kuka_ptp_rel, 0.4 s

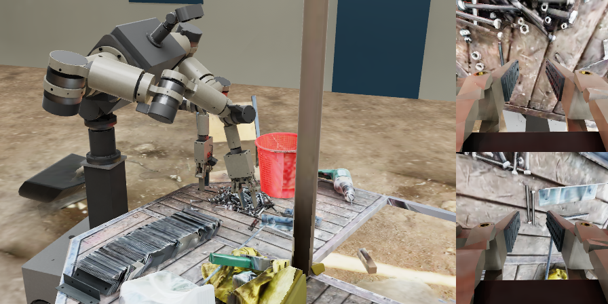R joints 28 103 143 37 -91 49 -26, 480 -143 82, 26 -1 -97, 97 -5 26, 33. L joints -20 119 7 -63 -68 85 -93, 251 16 52, 0 0 -100, -3 -100 0, 34. Camera 966 -1674 852, -32 88 -34, 94 34 0

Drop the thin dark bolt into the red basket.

R: GRIP(33.6)
L: PTP_REL {A1 6.48, A2 -10.12, A3 -6.48, A4 -16.22, A5 9.03, A6 8.71, A7 -1.37}
L: GRIP(34.0)
